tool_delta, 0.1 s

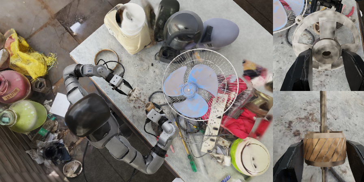R 67 867 38, -51 57 64, 63 -26 74, 50. L -46 814 117, 78 32 -54, -57 -1 -82, 36. Camera 938, -1 99 14, 100 1 0

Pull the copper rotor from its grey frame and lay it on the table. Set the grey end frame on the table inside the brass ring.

R491502490499501498485 L499499499501499500484
